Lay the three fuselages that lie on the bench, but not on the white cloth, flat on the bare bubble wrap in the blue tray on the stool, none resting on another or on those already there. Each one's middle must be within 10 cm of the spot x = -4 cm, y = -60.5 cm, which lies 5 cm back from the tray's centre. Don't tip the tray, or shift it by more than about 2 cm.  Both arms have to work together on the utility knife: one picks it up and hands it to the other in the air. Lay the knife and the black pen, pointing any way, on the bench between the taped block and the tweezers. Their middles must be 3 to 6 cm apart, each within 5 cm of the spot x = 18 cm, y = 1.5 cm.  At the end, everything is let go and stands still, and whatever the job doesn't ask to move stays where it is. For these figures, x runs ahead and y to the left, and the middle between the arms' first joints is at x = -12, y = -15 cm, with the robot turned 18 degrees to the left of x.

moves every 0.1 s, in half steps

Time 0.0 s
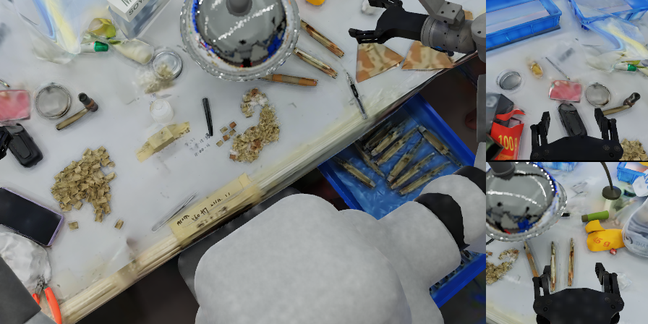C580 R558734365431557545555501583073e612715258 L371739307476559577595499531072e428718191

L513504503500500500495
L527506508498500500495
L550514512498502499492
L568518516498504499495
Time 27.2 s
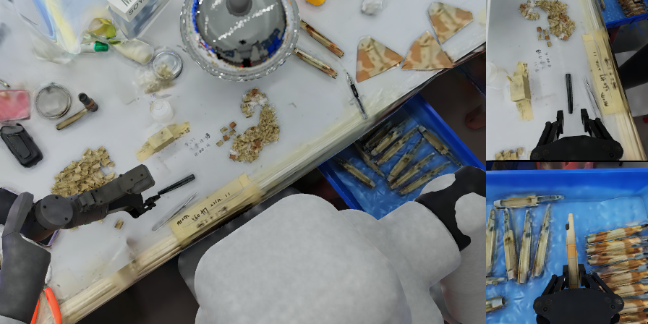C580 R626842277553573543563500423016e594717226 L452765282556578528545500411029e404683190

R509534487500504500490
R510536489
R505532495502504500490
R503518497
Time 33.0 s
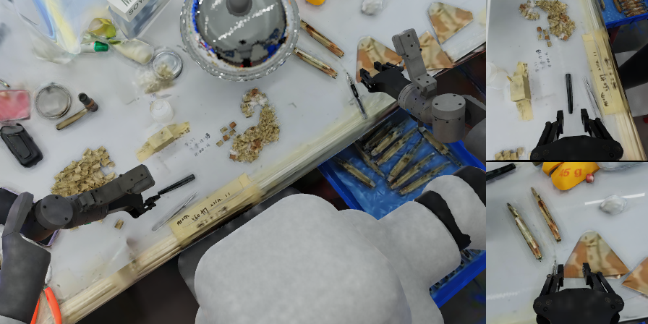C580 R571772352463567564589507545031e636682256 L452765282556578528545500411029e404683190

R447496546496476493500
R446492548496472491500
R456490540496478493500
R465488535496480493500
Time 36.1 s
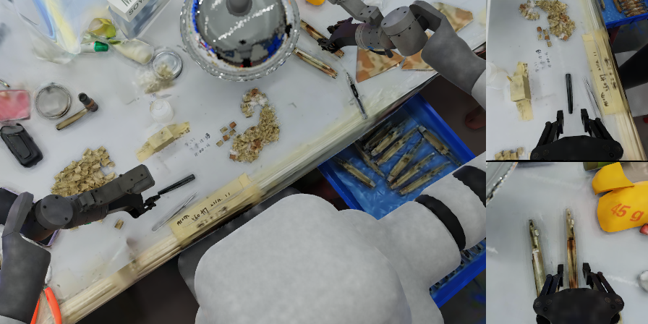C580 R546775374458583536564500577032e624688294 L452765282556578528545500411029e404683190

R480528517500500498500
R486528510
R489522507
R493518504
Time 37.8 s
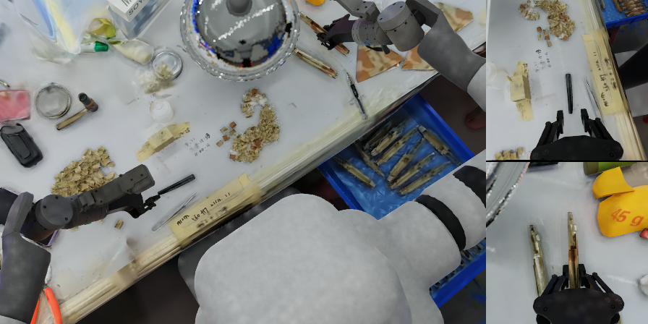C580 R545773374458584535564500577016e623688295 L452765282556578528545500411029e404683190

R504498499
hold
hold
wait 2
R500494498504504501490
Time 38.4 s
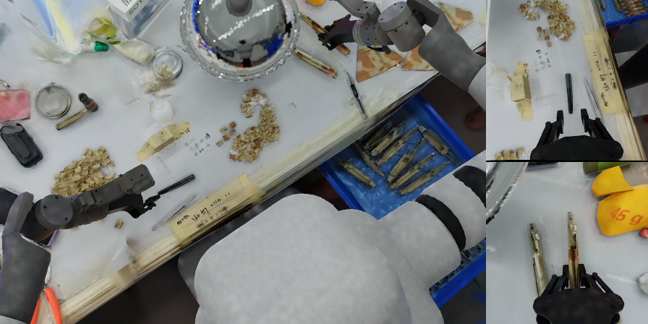C580 R545772374459584536565499576016e624688294 L452765282556578528545500411029e404683190

R499490496507508502490
R499488486509512504490
R500486482512518505490
R503488464514524505490
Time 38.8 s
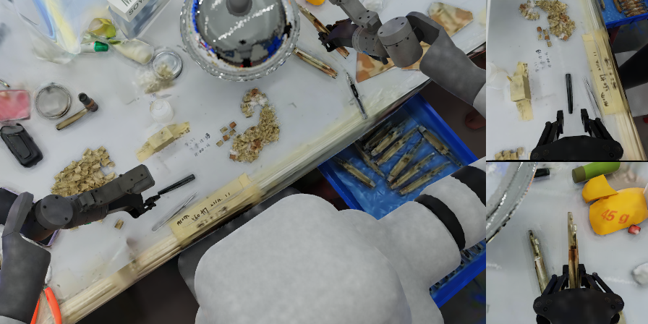C580 R546769373462579548574495567017e626688289 L452765282556578528545500411029e404683190

R509492452516528506490
R518498438514530507490
R528500429512534505490
R534500428509532504490
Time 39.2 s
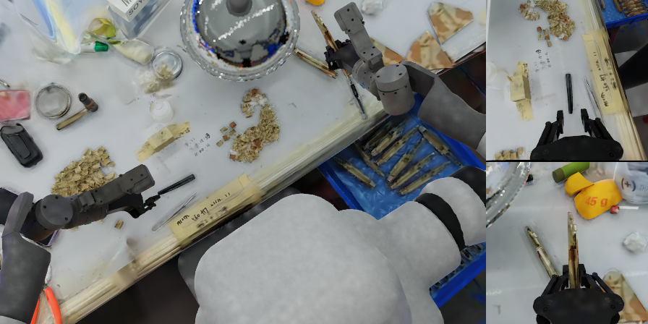C580 R550767362472570565588491547017e630692274 L452765282556578528545500411029e404683190

R536498429507528502490e504518408
R530500447505522503490e500514426
R530500447503522503490
R540498445504524501490
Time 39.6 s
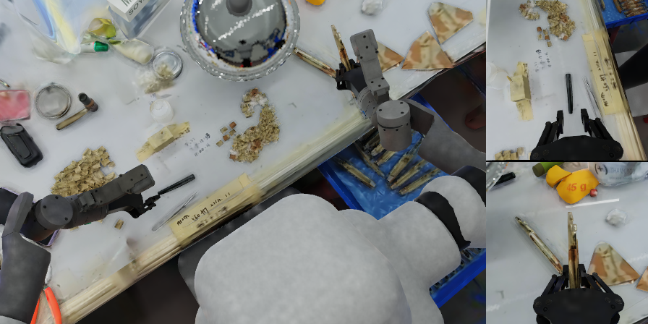C580 R558766351484566573595490530017e630694259 L452765282556578528545500411029e404683190

R539500441503524503490
R543504442501524504490
R547506439499524502490
R548508437499524502490
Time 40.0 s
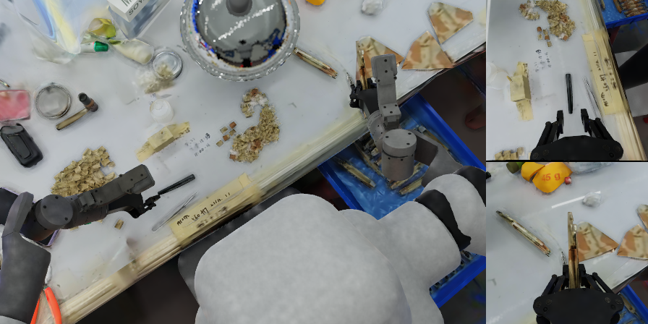C580 R566765342495565576598491515017e630692247 L452765282556578528545500411029e404683190

R527506458500514502490e492492450
R529510460499514502490e490490453
R542510453499520504490
R552512442499524502490
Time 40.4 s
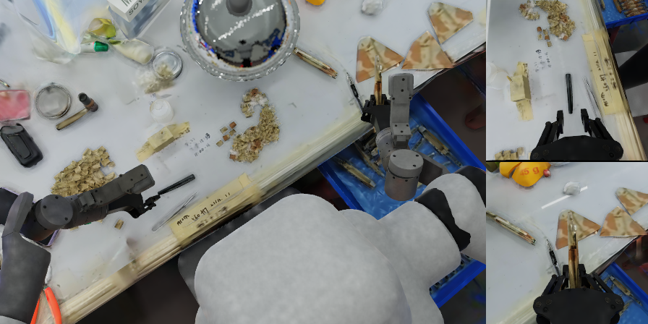C580 R575766332505564577600493499017e629688236 L452765282556578528545500411029e404683190

R533510459499514502490
R530516462499514502490
R542520455499520504490
R550528442497522505490
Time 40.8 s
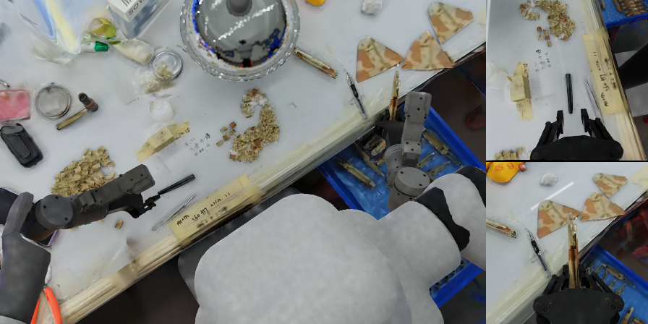C580 R583769324513564576599496486017e627685228 L452765282556578528545500411029e404683190

R532520461496514501490
R528526464496512501490
R537532458497518505490
R543542448495520503490e473498457
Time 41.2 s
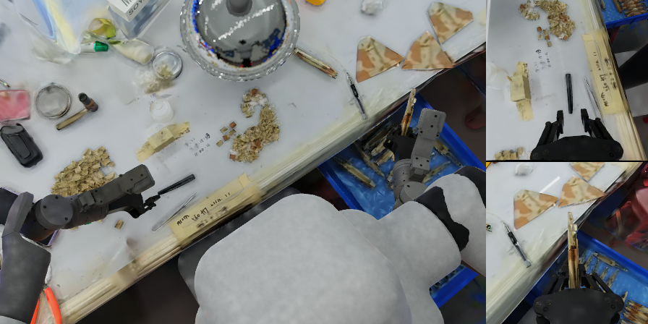C580 R591774316521566573597498475017e624683222 L452765282556578528545500411029e404683190

R526528465497512503490e478500468
R523532470497512503490
R531544466497516503490
R533554459495520503490
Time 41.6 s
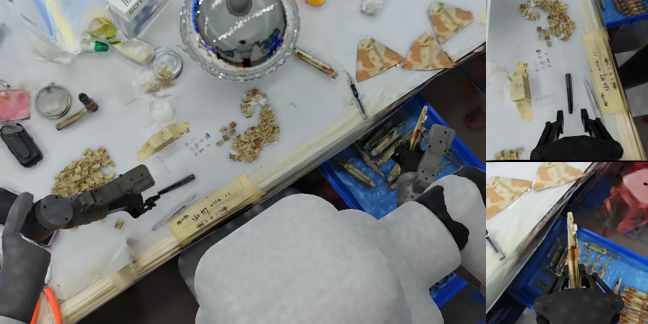C580 R596780310526567569594499466017e620684218 L452765282556578528545500411029e404683190

R518538473497512503490
R513540476497510503490
R519552469495514503490
R522560464493516504490
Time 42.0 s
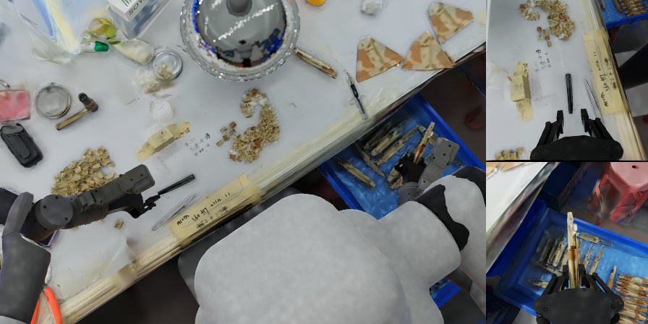C580 R602791302533570563589499455017e616688216 L452765282556578528545500411029e404683190

R513540478497510503490
R509540479497510503490
R514556472495514503490
R517564467493516504490
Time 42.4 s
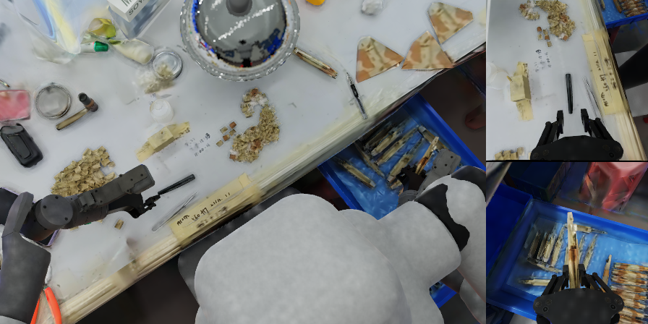C580 R606799298537573558585499448017e613692215 L452765282556578528545500411029e404683190

R508542482495510503490
R508542482497510505490
R515556476497514505490
R519564469495518503490
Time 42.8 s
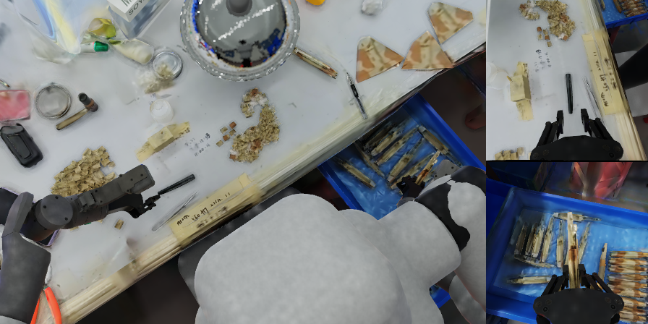C580 R609810292540576552580499440017e610697215 L452765282556578528545500411029e404683190

R510540483497512503490
R510540483497512505490e496520516
R515554478495516505490e493528520
R514564472493516506490
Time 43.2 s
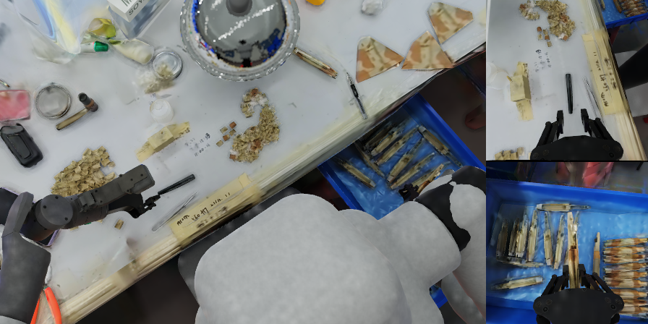C580 R613820287543579544573499432017e607702218 L452765282556578528545500411029e404683190

R504542484497510505490
R510542483499510502490
R513556478497516505490
R514562474495518505490e484532527
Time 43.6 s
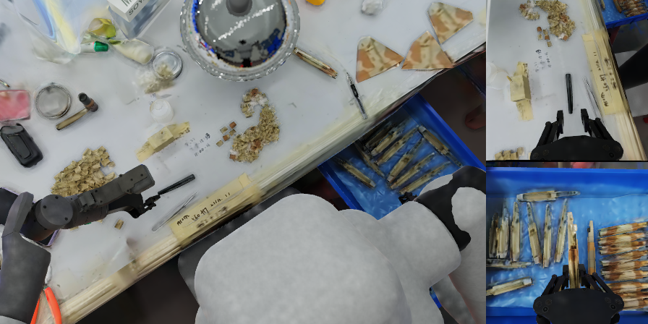C580 R616832281545582536564499423017e603708220 L452765282556578528545500411029e404683190

R510562481497514505490e485534532
R506562484499510504490
R503548489499508504490
R502542493499506502490
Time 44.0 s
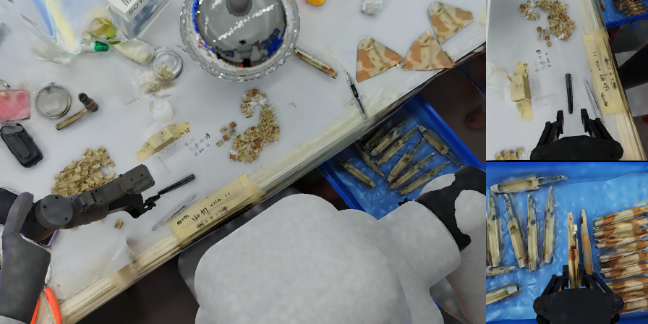C580 R618843278545583532558500419017e599714226 L452765282556578528545500411029e404683190

R501540498
R497538497500504502490
R498522499
R496518501e499512523
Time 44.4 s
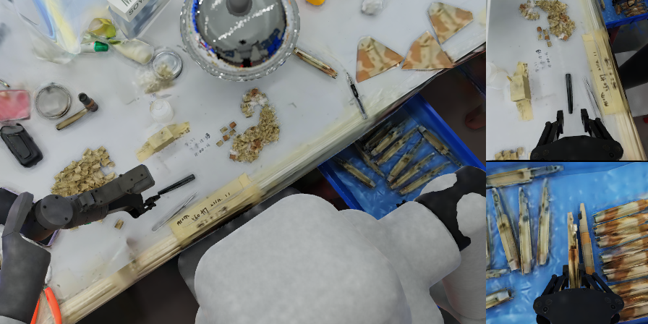C580 R619849277545584531556500417017e596718229 L452765282556578528545500411029e404683190

R496520501e500512525
R495518503
R495516503
R496514501
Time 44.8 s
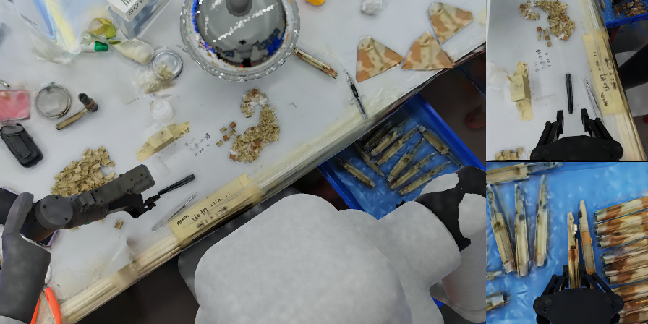C580 R619852277545584531557500418017e595720233 L452765282556578528545500411029e404683190

R494512501
R494512501
R494512501
R494510501
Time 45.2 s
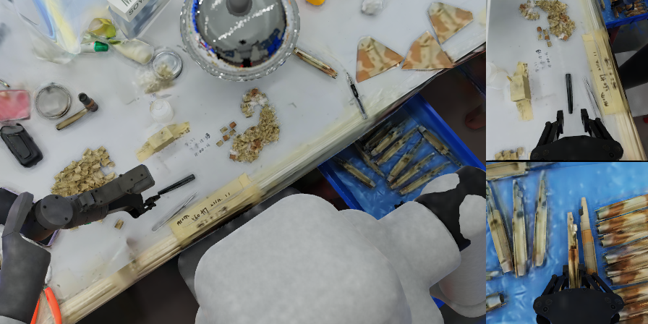C580 R619854277545584531557500418017e594721235 L452765282556578528545500411029e404683190

R496506501500500500514e503504512
R496502501500500500505e506500509
R495500503
R494502501
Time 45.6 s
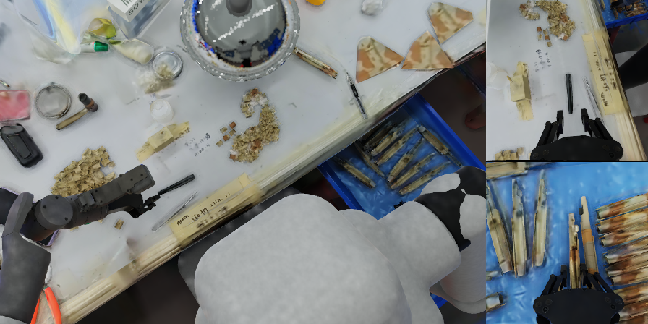C580 R619855277545584531556500417022e594722236 L452765282556578528545500411029e404683190

R496502501
hold
hold
R496500501
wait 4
R500486500
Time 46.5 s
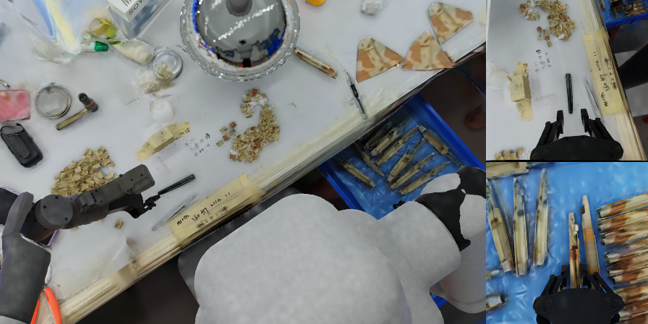C580 R618854277545584531557500417021e595721235 L452765282556578528545500411029e404683190

R500472500
R503450503500496502500
R504436507500492502500
R505422521503480505500
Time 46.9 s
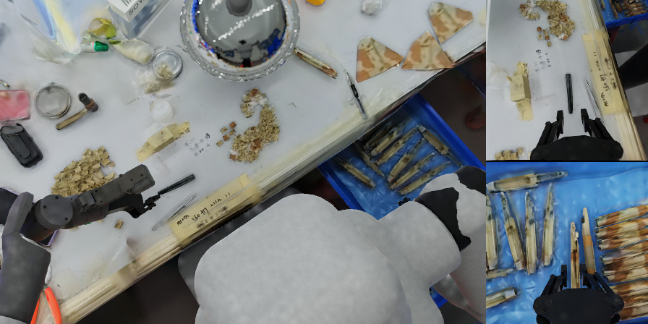C580 R619845279544584532558501419021e602715230 L452765282556578528545500411029e404683190

R504416534506470509500
R507418537506466509500
R503424538506464509500
R502428541506464507500
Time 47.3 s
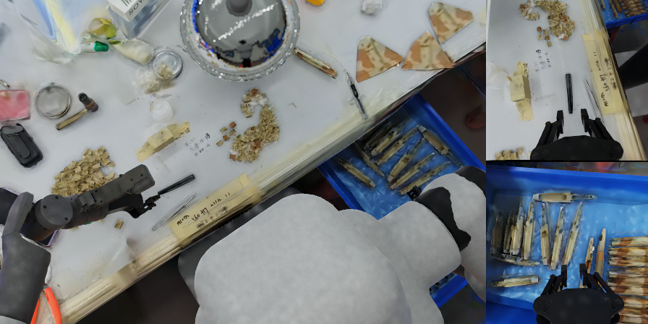C580 R618827288527585546577510437021e618699228 L452765282556578528545500411029e404683190

R501430539503464505500
R494430541503462503500
R489430540503462503500e540434513
R483432539503464503500e534438514
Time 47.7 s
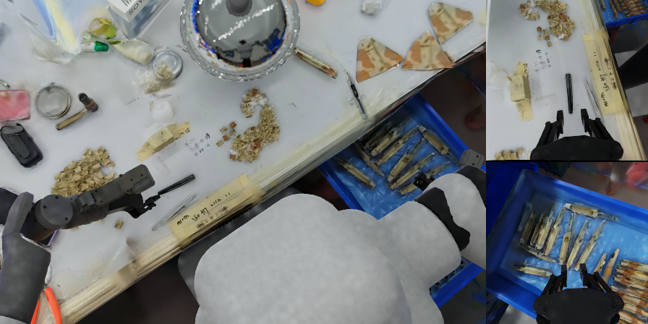C580 R616813296510584553591514461021e628685231 L452765282556578528545500411029e404683190

R483430539504464501500
R475432541504462501500
R470434538504462501500
R463436540506462501504
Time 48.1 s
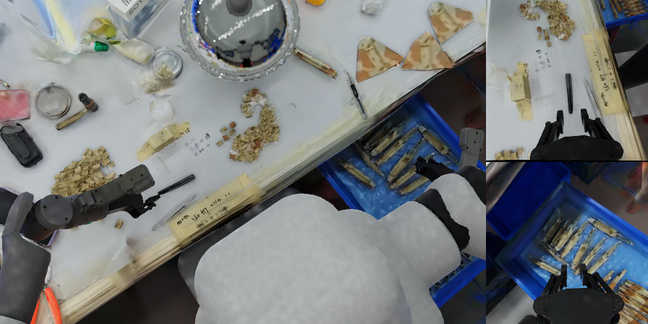C580 R610799305494582557598516487022e634673238 L452765282556578528545500411029e404683190

R456440540506464499500e515456521
R452440539504464499505e510462514
R449438544506464501500
R449436545506464499500
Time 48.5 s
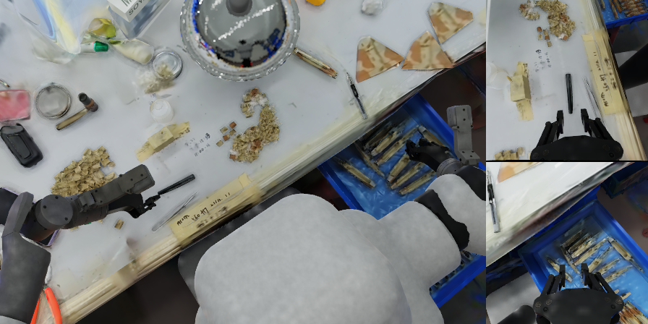C580 R599787313480580557598515514026e637665242 L452765282556578528545500411029e404683190

R448434542504462499500e503468503
R447432544502462500500e494486475
R453432553504466499500
R450444556506468499505
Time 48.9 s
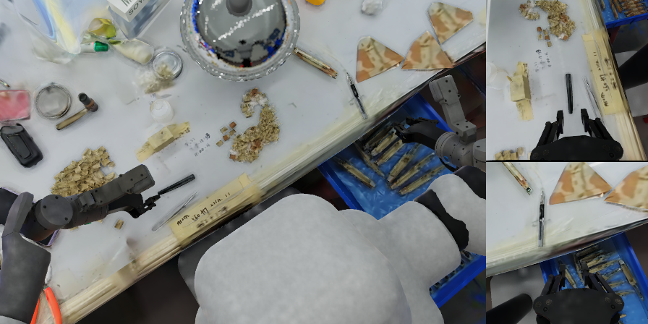C580 R589776321467579551592515537026e637661242 L452765282556578528545500411029e404683190

R450462549503472497505e500524508
R455472542501476498500e498536500
R451478551504480499500
R445488553505478497500
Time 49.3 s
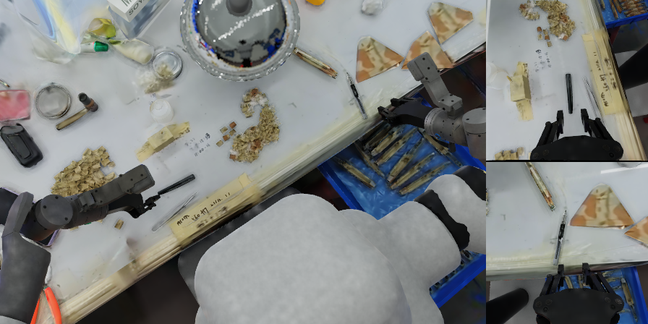C580 R578770330459580544583512555031e638667247 L452765282556578528545500411029e404683190

R443490553505476497500e500550543
R466496531501486498500e494548508
R464494536502488501500
R452500541501482498500
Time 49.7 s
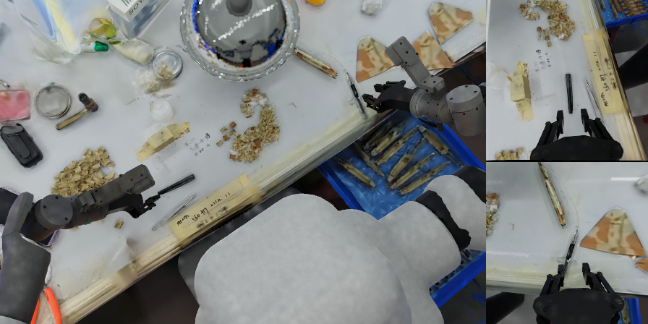C580 R569769338455580539575510565031e638674254 L452765282556578528545500411029e404683190

R442500549503478497500
R464500531504486499500e496518542
R466496531503486497500e494516543
R457496535501482496500
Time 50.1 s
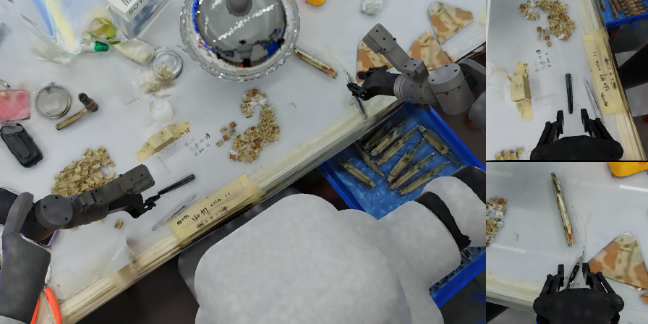C580 R560769345452581535567507574031e637676267 L452765282556578528545500411029e404683190

R451492543503480497500
R468496529501488498500
R475494523501490498505
R476494520501490498505
